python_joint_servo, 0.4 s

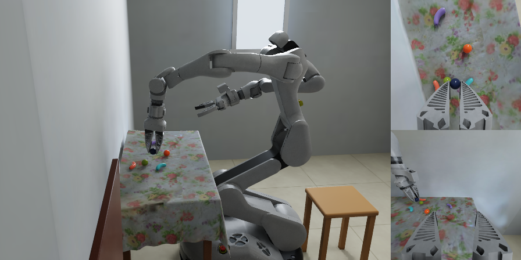R joints -143 4 9 -166 4 -23 7, 358 -258 172, 93 0 -36, 1 -100 1, 119. L joints -32 15 121 -72 -36 31 -56, 609 53 78, 11 -4 -99, -96 25 -12, 31. Camera 573 1787 811, -9 -93 -34, -100 10 0
right.servo_j([-2.495, 0.064, 0.156, -2.891, 0.078, -0.410, 0.116])
right.gripper.move(0.119)
left.servo_j([-0.557, 0.262, 2.118, -1.249, -0.634, 0.539, -0.986])
left.gripper.move(0.031)

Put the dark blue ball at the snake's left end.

left.servo_j([-0.616, 0.396, 2.157, -1.445, -0.636, 0.574, -0.990])
left.gripper.move(0.025)
